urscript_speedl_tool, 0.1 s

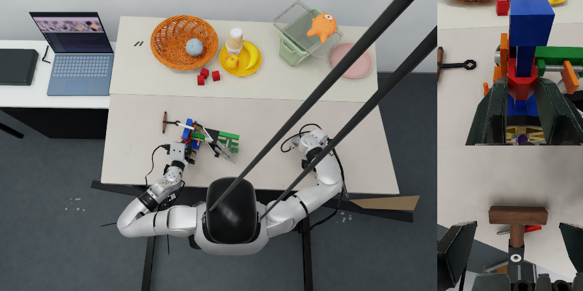R 369 1009 261, 24 93 -29, 76 1 65, 77. L -109 963 326, 24 35 91, 97 -6 -23, 22. Camera 1046, 1 95 31, 100 -1 0

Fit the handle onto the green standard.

speedl(in_tool([-0.006, 0.000, 0.036, 0.00, 0.00, 0.00]), a=5) # right
rq_move(18) # right
speedl(in_tool([0.000, 0.000, 0.000, 0.00, 0.00, 0.00]), a=5) # left
rq_move(255) # left
